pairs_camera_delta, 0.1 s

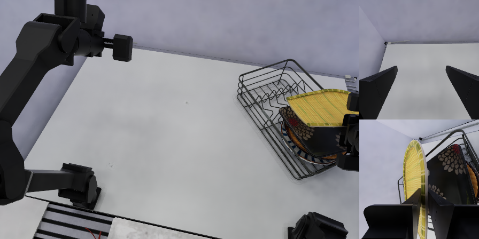R 435 11 599, 29 -29 91, 3 96 29, 7. L -201 -208 644, 15 -27 95, 98 18 -10, 86. Camera 709, 1 -55 -84

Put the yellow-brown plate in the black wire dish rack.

R: position x=+1 y=+3 z=+0 rotation rx=-0.3 ry=+0.1 rz=+0.3 grip=-7 | L: position x=+0 y=+0 z=+0 rotation rx=+0.0 ry=+0.0 rz=+0.0
